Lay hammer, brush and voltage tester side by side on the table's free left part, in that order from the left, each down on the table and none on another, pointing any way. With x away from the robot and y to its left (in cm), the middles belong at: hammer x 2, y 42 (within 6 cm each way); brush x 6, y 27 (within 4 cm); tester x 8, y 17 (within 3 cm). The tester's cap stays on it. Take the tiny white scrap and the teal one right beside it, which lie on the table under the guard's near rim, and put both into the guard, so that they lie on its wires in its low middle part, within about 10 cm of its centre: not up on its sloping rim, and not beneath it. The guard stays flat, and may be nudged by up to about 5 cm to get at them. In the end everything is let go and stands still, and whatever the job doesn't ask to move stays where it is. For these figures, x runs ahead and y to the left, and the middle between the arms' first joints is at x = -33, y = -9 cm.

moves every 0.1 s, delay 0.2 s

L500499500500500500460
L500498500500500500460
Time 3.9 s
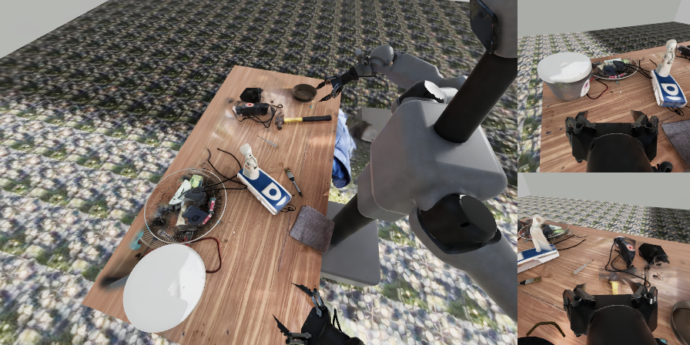C557 R574659464420559490487499599088e708628418 L514657249438559552564500577083e654621212

L500499500500500500460e501486498
L500500501500500500466e501486498
L501501500499500499478
L500499501500500500489
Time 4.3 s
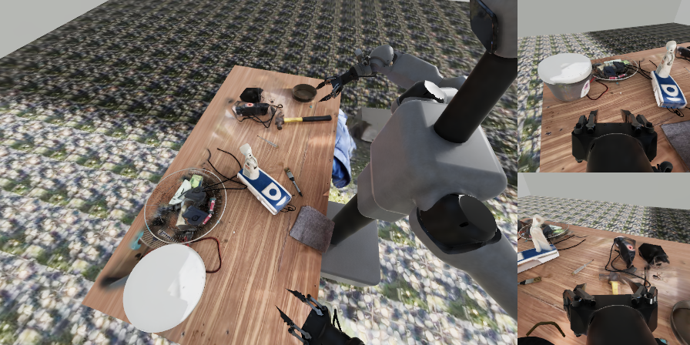C557 R574659464420559490487499599088e708628418 L513656248438559551564500577036e654620212

hold
hold
hold
hold
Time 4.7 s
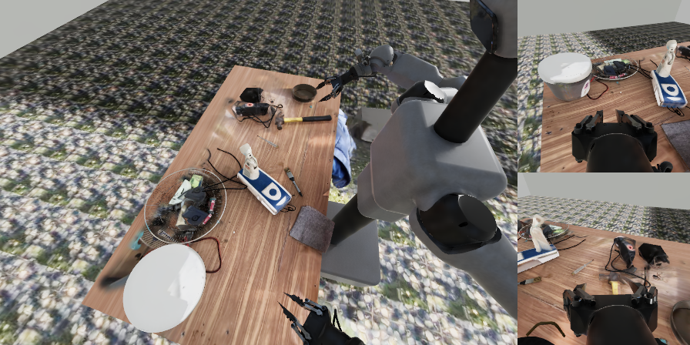C557 R574659464420559490487499599088e708628418 L514656249438559552564500577025e654619212

L497501500e497497497
L489503503499501500500e488493491
L478507508498502500500e475487483
L469511514497503499500e462482477
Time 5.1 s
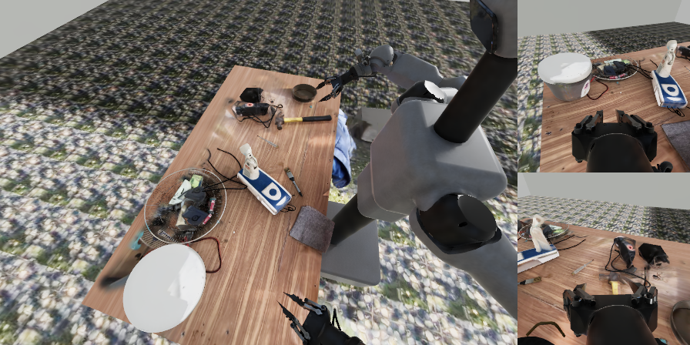C557 R574659464420559490487499599088e708628418 L512656249438559551564501577025e650616210

L462517521496504498500e449478474
L458523529496504498500e438478474
L457530537497504497500e430479478
L459538544497504496500e423483484
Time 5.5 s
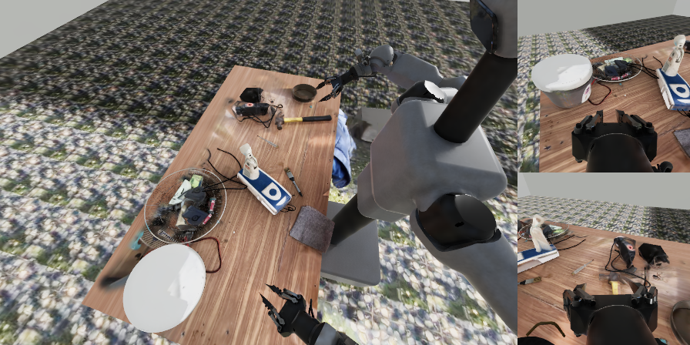C557 R574659464420559490487499599088e708628418 L496662257440562551567504574025e631610202

L463544550497503496500e419489491
L471549554497503495500e420495498
L479552556498503494500e423501505
L486552554498502495500e429506511
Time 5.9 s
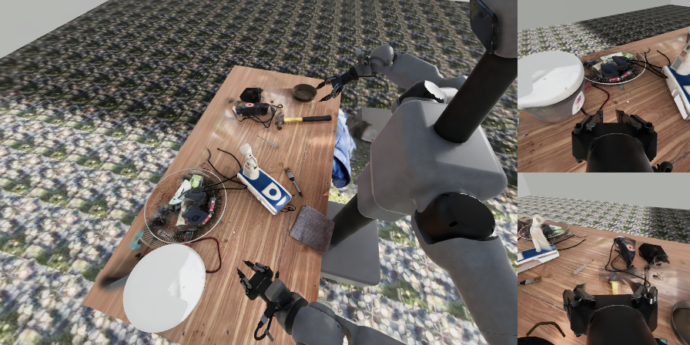C557 R574659464420559490487499599088e708628418 L480678277445566550570504571025e601605197

L493549549498502495500e439510514
L499541542498502495500e451511515
L501532530498501496500e464510513
L501519518e479506508
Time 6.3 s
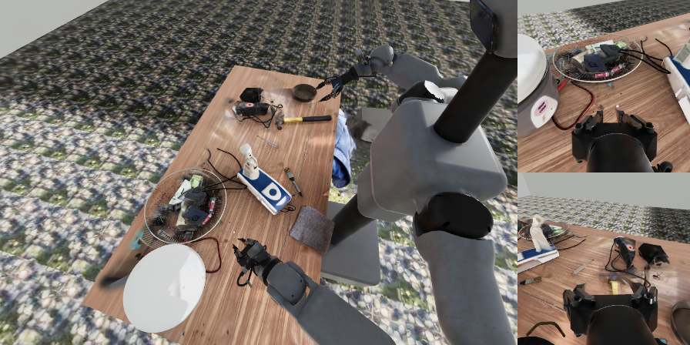C557 R574659464420559490487499599088e708628418 L476697297451571550572501569025e577607201

L501509507e492503503
L499502500
hold
hold
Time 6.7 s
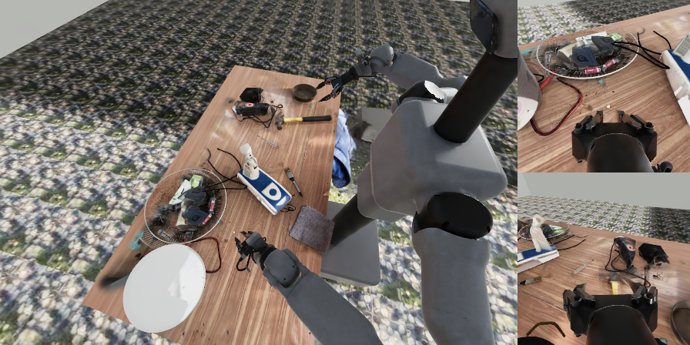C557 R574659464420559490487499599088e708628418 L476701302452573550572500569025e570609204

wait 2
L495507504e492503504
L488519513e478508511
L486522515e475510513
L494514507e486506508
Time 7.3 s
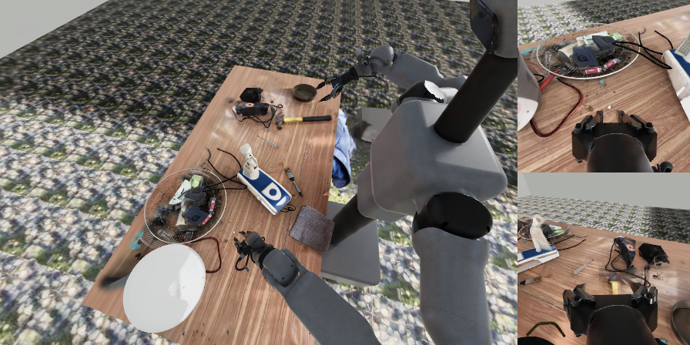C557 R574659464420559490487499599088e708628418 L474704305452572550572501569025e567610205

L498505500
hold
hold
hold
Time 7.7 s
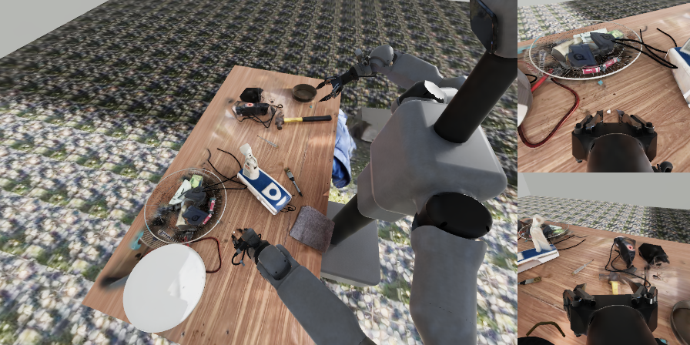C557 R574659464420559490487499599088e708628418 L472707307452572550572501569025e563612207

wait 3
L500501499500500500476
L500501499500500500476
L501501500500500500486
hold
hold
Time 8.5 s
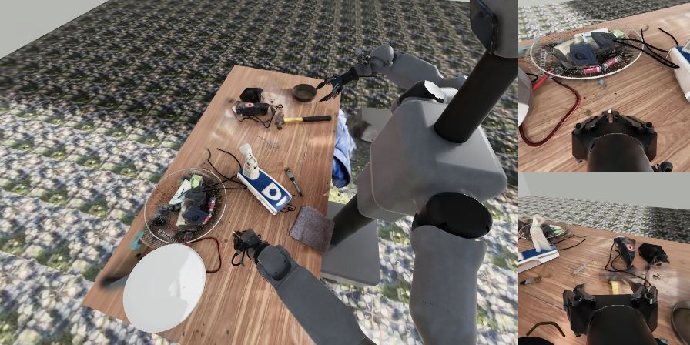C557 R574659464420559490487499599088e708628418 L472708306452572549572501569006e563612207

hold
L499485502500496500496
L497470503500492500496
L491457510501487501496
L487456513501483501496
L485457521501487501496e477486513
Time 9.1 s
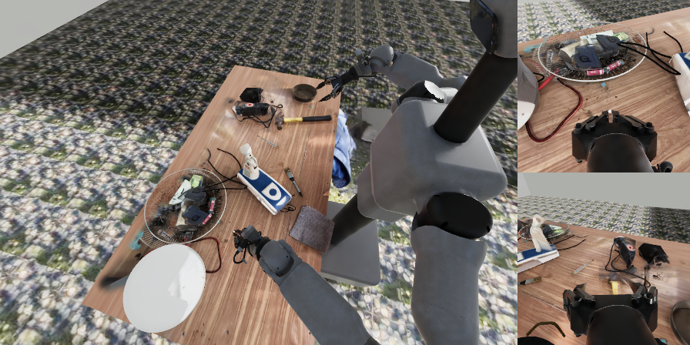C557 R574659464420559490487499599088e708628418 L470700305447574542562500578006e562610208

L481457524501490502496e472483517
L485472514500495502496
L494487507
L498498500
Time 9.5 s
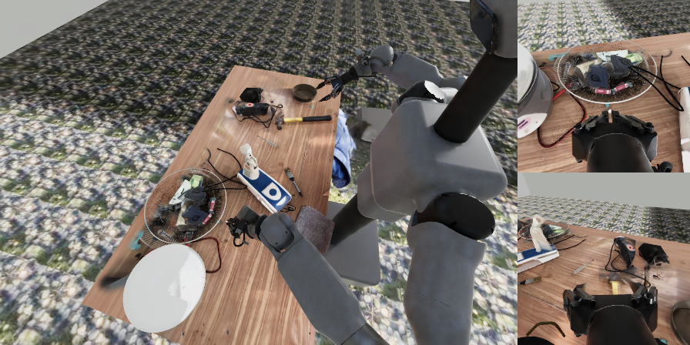C557 R574659464420559490487499599088e708628418 L465686313440573534550500587006e556607211

L498498500
L498498500
L499498500
L499498500
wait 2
L495502501e496501503
L481509506e485503511
L465518514e471506523
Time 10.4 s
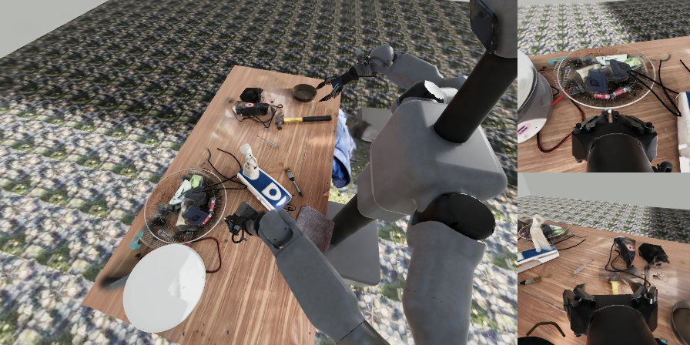C557 R574659464420559490487499599088e708628418 L464686312440573534550500587006e552607214

L453524520e461509533
L448529525e458513541
L448530528e460515545
L454527529e466516544
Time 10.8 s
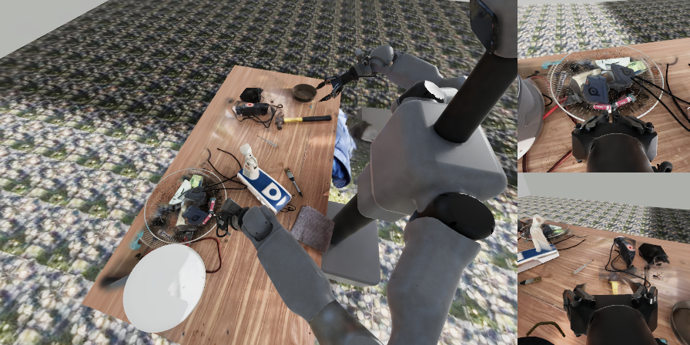C557 R574659464420559490487499599088e708628418 L448694321441573535550500587006e542610224

L463521524e475514536
L477514515e485509524
L490506505e494504510
L497501500
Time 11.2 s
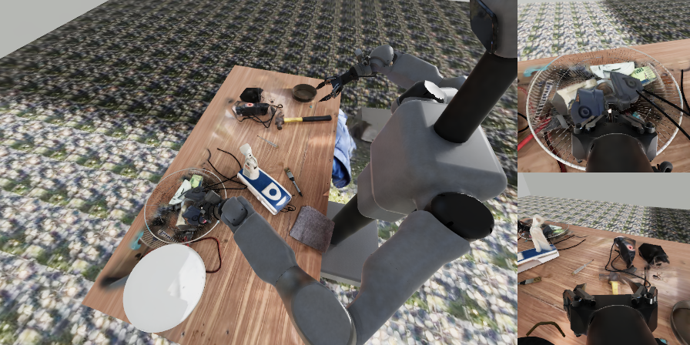C557 R574659464420559490487499599088e708628418 L434703331441573534550500587006e531614237

hold
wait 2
L500500500500500501520
L500499500500500501520
L505489497500501500515e501484496
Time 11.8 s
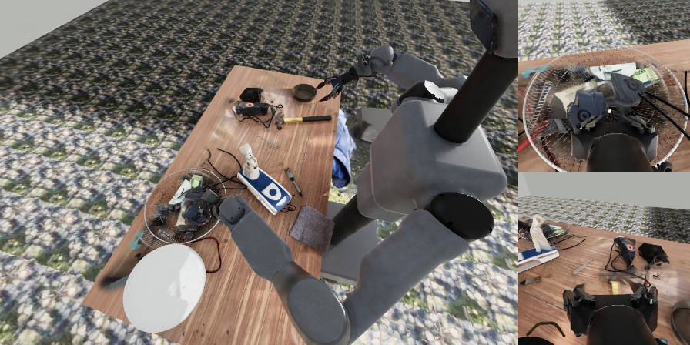C557 R574659464420559490487499599088e708628418 L433703331440572534550500587009e530614238

L510478494e505477490
L521466487501503503500
L532464480502504505500
L539467474503505506500
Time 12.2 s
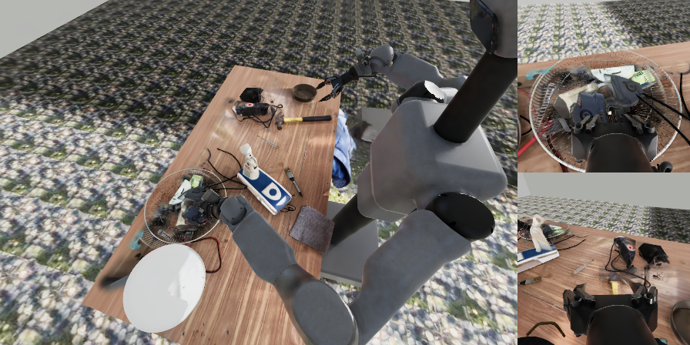C557 R574659464420559490487499599088e708628418 L437695329440571536551500586024e535609233

L541467476504506507500
L537472478504506506500
L533476482503505505500
L519487491502503502500
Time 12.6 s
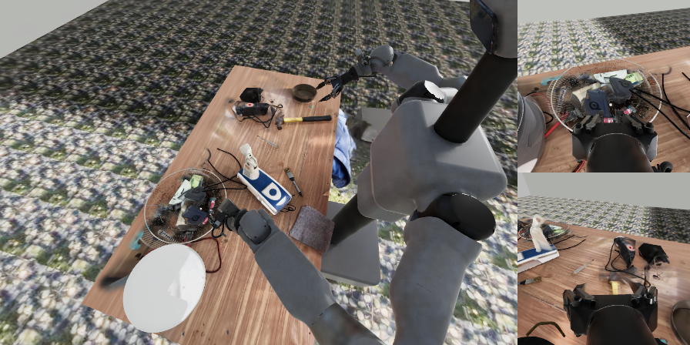C557 R574659464420559490487499599088e708628418 L451682318436564543557502582024e548605217

L507495499
L501499502
hold
hold
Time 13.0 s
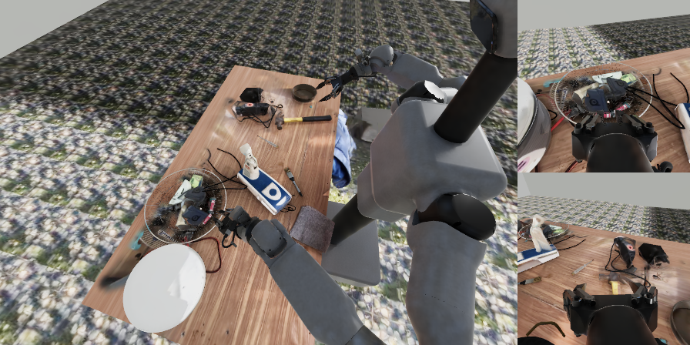C557 R574659464420559490487499599088e708628418 L456679315436562546559501581024e556605211

L506520495e501506499
L519557486e505515497
L528571481e506518496
L522547486499499497500e504511497
L506512496
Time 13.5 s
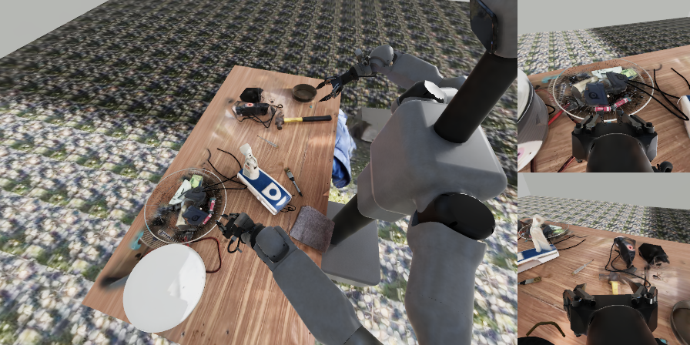C557 R574659464420559490487499599088e708628418 L462695311436562546559502580024e557608211

L498498500
hold
hold
hold
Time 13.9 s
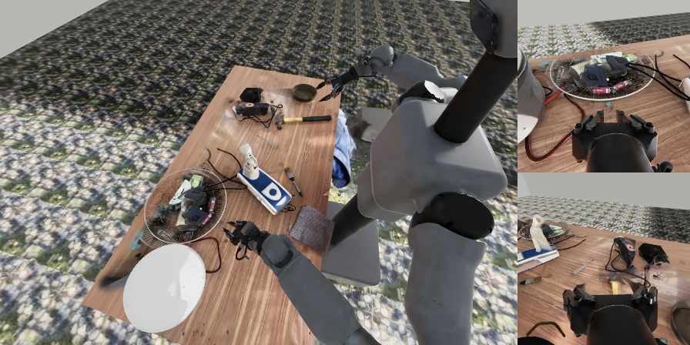C557 R574659464420559490487499599088e708628418 L463698311436562546559501581024e555611212

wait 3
L489510506e487504509
L471528519e465513526
L468535525e460516532
L483522514e478510519
L495507502
L500502499
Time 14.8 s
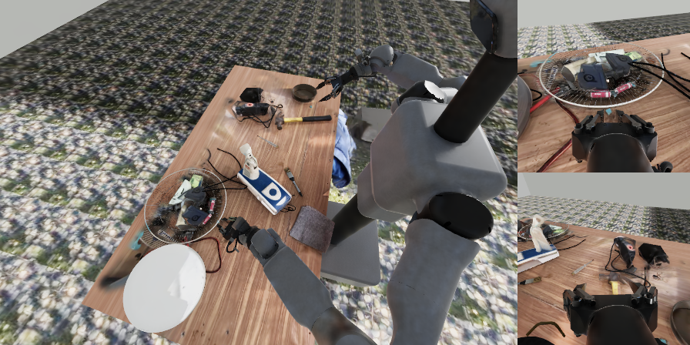C557 R574659464420559490487499599088e708628418 L453707318436562546559502581024e547614218

L501502500
L501502500
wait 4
L501501500500500499477
L501501500500500499477
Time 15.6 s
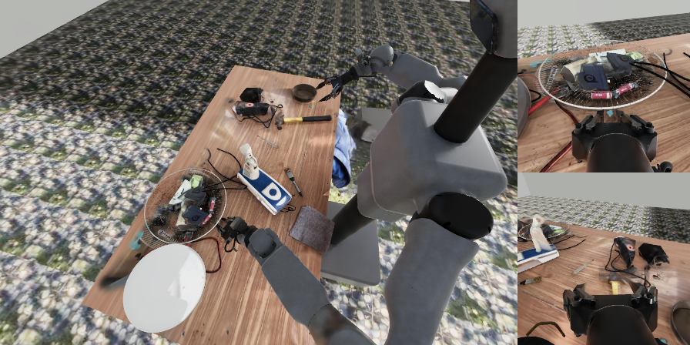C557 R574659464420559490487499599088e708628418 L453707317436562546559501581024e546614219

L502501500500500500486
L502501500500500500490
L501501500500500500490
L501501500500500500490
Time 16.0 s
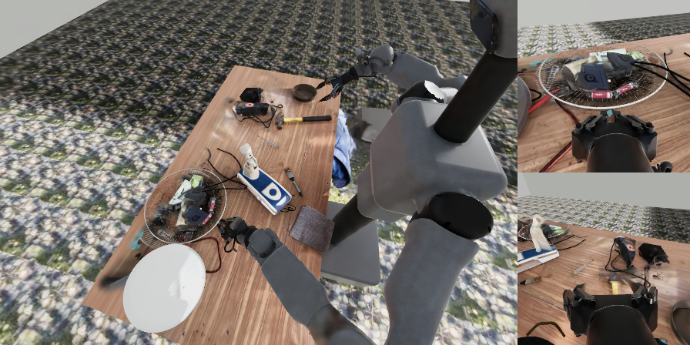C557 R574659464420559490487499599088e708628418 L453707317436562546559501581012e547614219

L508495495
L515489489
L517484486
L515480489e514481488
L509473494499498498490e507478494
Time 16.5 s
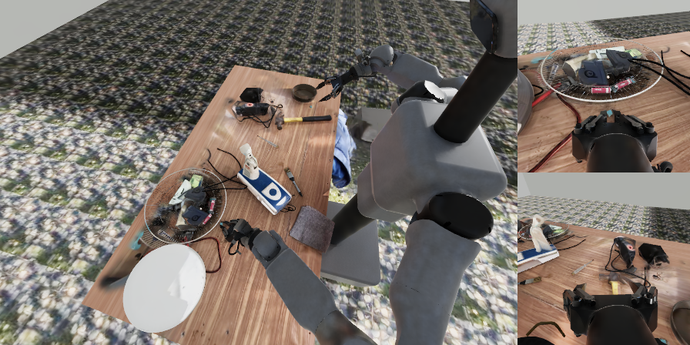C557 R574659464420559490487499599088e708628418 L459705314437563545559501581012e550612216

L501466498497495495490
L494457503496493494490
L495457504496492493490
L494469506498496497490
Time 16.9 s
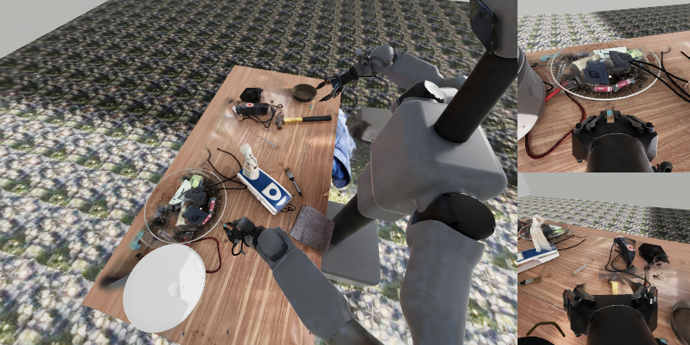C557 R574659464420559490487499599088e708628418 L462697310440571537553500585012e553606214

L494484506
L497496501
L497497500
L497497500
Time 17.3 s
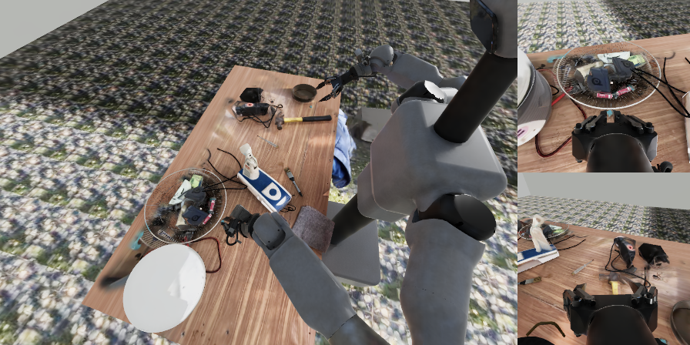C557 R574659464420559490487499599088e708628418 L461690312441573534550500587012e552603215

L497496500
L498497500
L498497501
L499498501
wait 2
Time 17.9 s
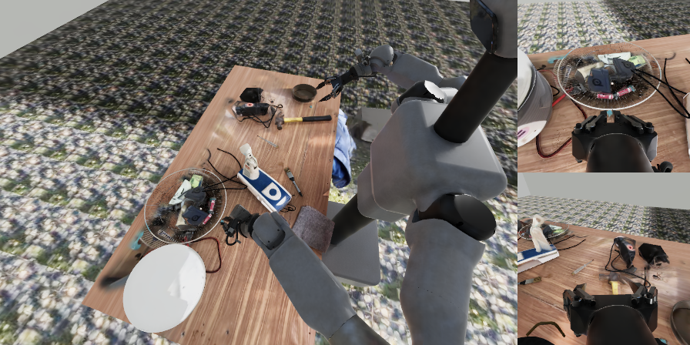C557 R574659464420559490487499599088e708628418 L461689312441573534550500587012e551603215

hold
L494503504e494501505
L478512514e477502519
L461523529499500500490e459506538
L452530542e450511553
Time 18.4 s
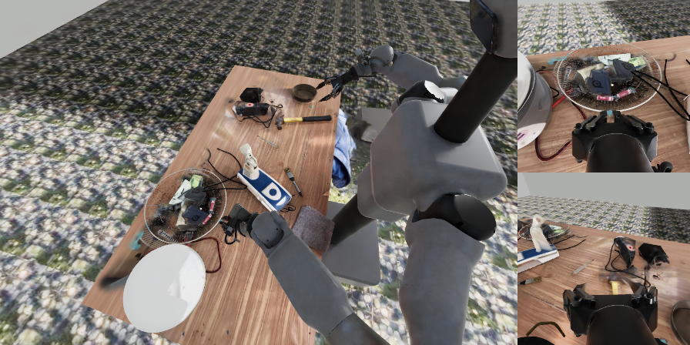C557 R574659464420559490487499599088e708628418 L457690315440573534550500587012e546604220

L453530551e452515559
L461525549500500501490e463515555
L475517534e478512537
L490509513e491506516
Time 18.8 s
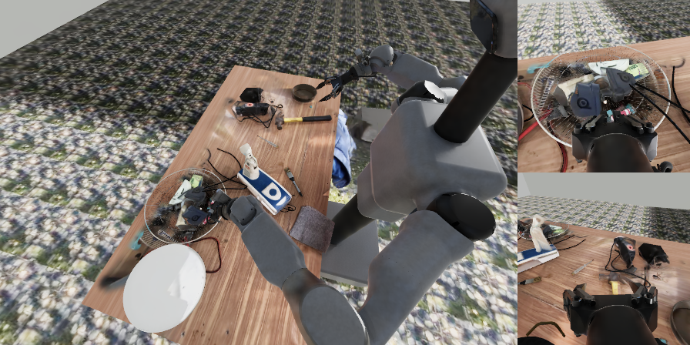C557 R574659464420559490487499599088e708628418 L439701334440572534550501587012e531607236

L497503501
hold
hold
hold
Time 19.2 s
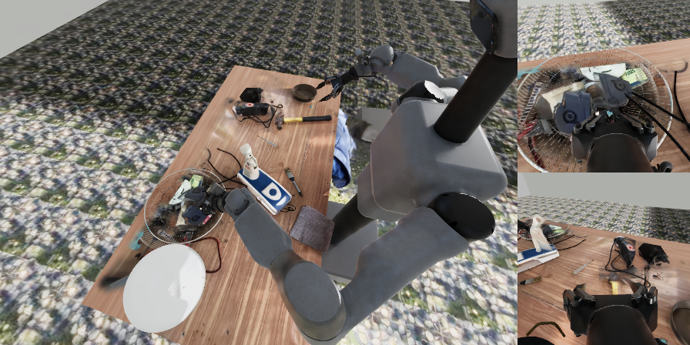C557 R574659464420559490487499599088e708628418 L437702337440572534550501587012e527609243

L501501500500500500516
L500500499500500500516
L506490497500501499513
L511479495
L523467495498505498500
L535463496495509496500e514469480
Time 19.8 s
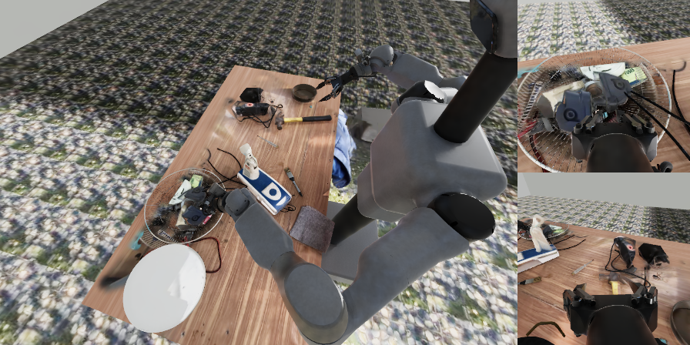C557 R574659464420559490487499599088e708628418 L439699336441573534550501586026e529606241

L542462496494511495500e515465481
L546465496493513494500
L547467495492513494500
L545467495492513494500
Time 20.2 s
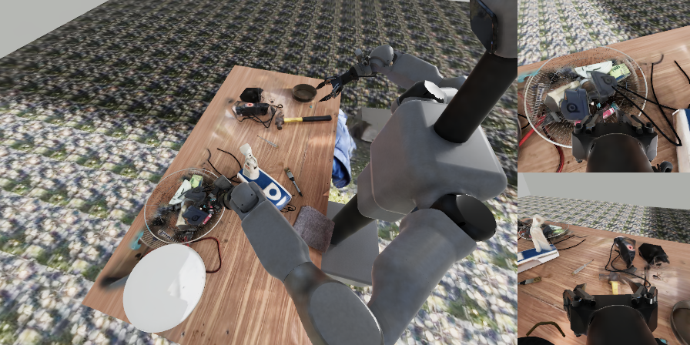C557 R574659464420559490487499599088e708628418 L458685334454582535565504576026e535594233

L540471497494512495500e514464494
L533474497495509496500e514452502
L518486495496505498500
L505494498
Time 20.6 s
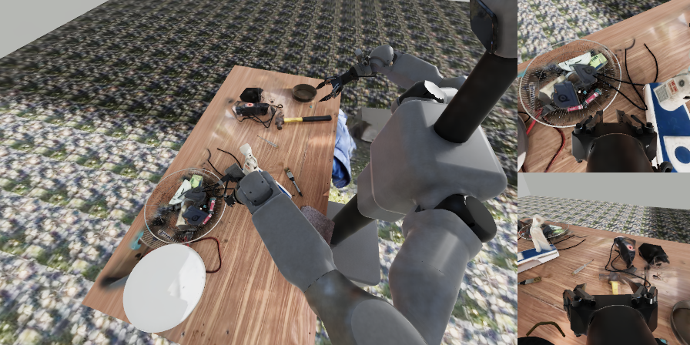C557 R574659464420559490487499599088e708628418 L472676333466587534575503566026e539585230

L500501498
hold
hold
L506500507499502500500e497497505
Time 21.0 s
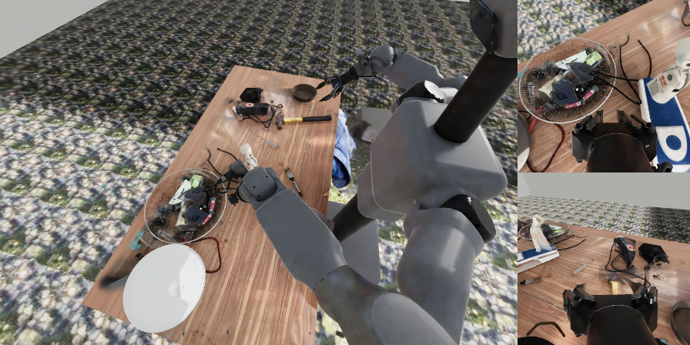C557 R574659464420559490487499599088e708628418 L473675332466588534576504565026e540578233

L524503528499505498500e490491518
L550509552498510496500e481484536
L574516565496514495500e476480552
L593523562493516493500e477478563
L603528549491517492500e481478570
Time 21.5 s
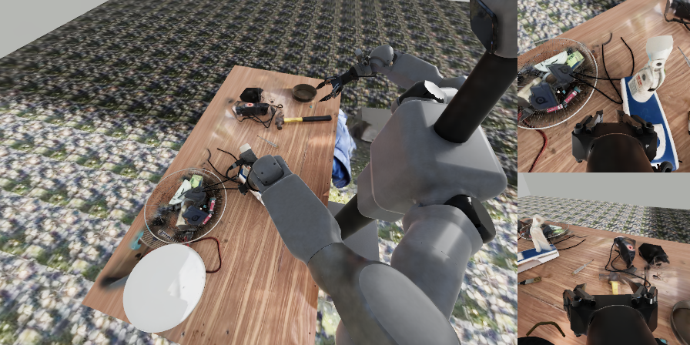C557 R574659464420559490487499599088e708628418 L491678350475590534583502556026e535574245

L602530531490515493500e487481570
L592529512489512494500e492485564
L573525500489510495500e497490552
L544515496493507498500e499494533
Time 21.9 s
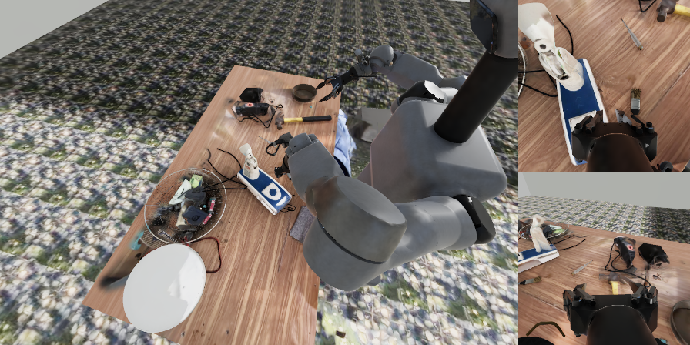C557 R574659464420559490487499599088e708628418 L531690364491596525592499539026e529567269

L517505498498503500500e500498513
L504500500
L499500500
hold
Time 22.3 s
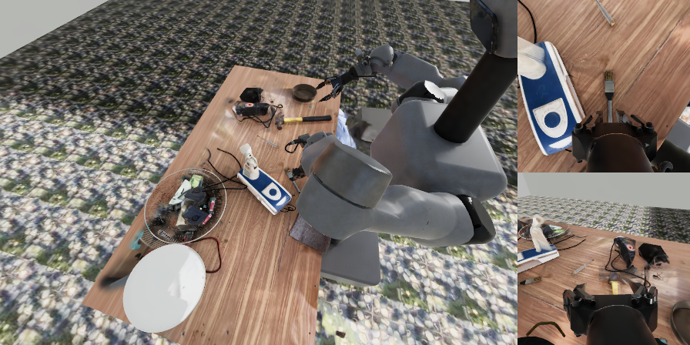C557 R574659464420559490487499599088e708628418 L542694363494598519594499533026e528566280

hold
L498514504e494510510
L498542511500498500500e485529527
L501551511e483536533
L503531504e491522519
L500508501
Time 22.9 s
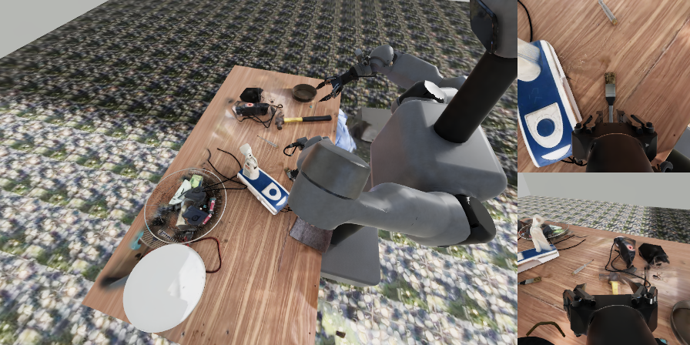C557 R574659464420559490487499599088e708628418 L542706367494598520594499535026e525571285

hold
hold
hold
L499500501500500500474
L499500500500500500474
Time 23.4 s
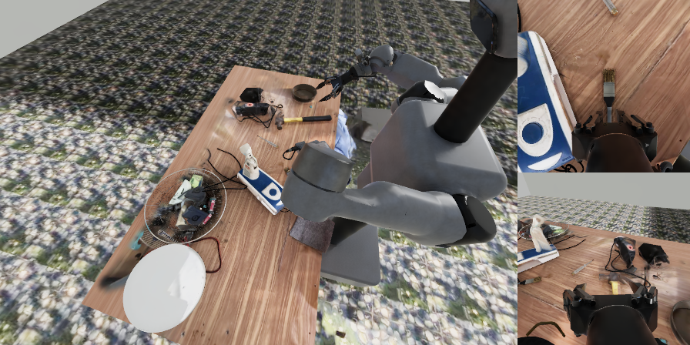C557 R574659464420559490487499599088e708628418 L542708367494598519594499535026e524575288

L500500500500500500484
L501500500500500500491
L501500500500500500491
L501500500500500500491
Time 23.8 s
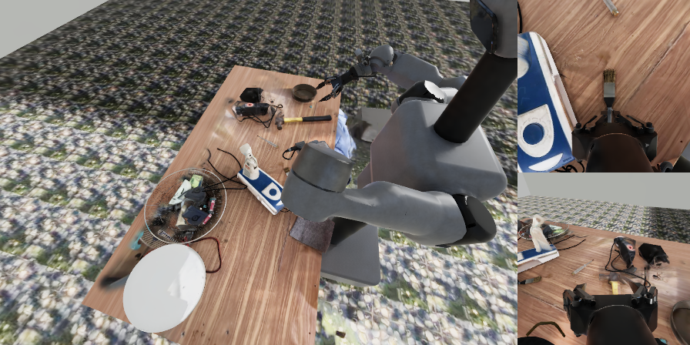C557 R574659464420559490487499599088e708628418 L542708367494598519594499535010e524573287

L500490499
L499480498
L495466491
L492458484e514473464
L489456478500498500491e519470458
L488458475
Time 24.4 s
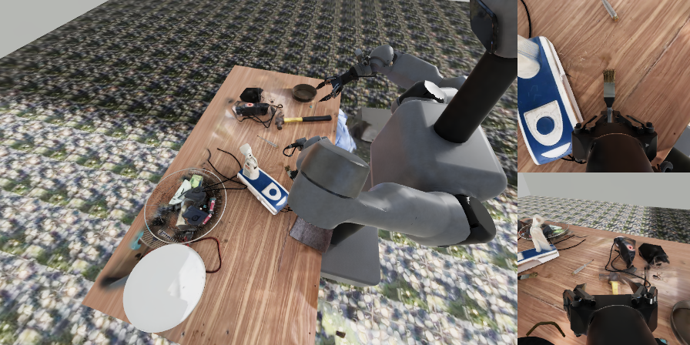C557 R574659464420559490487499599088e708628418 L540697363494598519594499535010e528567280

L488464477
L490469480501498501491e528470473
L495483489e520477490
L496494495
